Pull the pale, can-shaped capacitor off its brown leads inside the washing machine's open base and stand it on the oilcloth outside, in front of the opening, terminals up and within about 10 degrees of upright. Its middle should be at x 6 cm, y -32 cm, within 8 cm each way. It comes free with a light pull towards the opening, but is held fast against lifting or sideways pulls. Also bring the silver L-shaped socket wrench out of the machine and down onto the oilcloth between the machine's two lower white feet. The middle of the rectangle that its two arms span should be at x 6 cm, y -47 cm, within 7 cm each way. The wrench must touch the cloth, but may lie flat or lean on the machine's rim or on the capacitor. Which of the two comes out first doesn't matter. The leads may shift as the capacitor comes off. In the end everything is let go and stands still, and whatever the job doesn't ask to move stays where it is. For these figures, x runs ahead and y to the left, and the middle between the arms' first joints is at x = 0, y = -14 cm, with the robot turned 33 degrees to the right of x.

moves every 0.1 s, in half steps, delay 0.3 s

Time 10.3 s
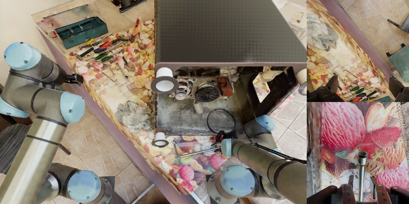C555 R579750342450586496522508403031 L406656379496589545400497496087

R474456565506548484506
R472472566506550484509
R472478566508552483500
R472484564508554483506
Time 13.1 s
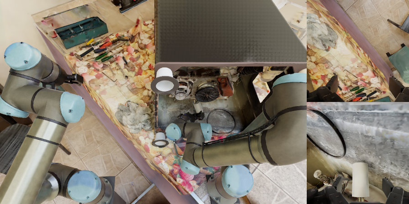C555 R558738392550556567415548523074 L406656379496589545400497496087

R535528553499500498493
R529522546
R520514534
R515510525
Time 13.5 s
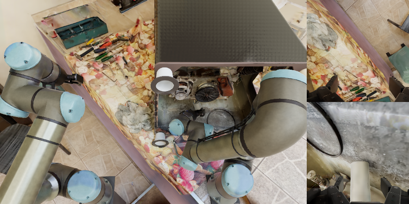C555 R564743402549556567415548523069 L406656379496589545400497496087

R508506512500500500495
R504502505500500500495
R501500502500502500460
R500500500500502500460
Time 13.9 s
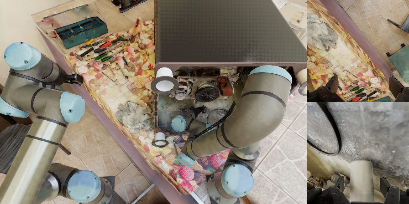C555 R567745407549556567415548522066 L406656379496589545400497496087

R499500502501500502460
R498500501501500502460
R498500501500500500460
R500500500500500500460
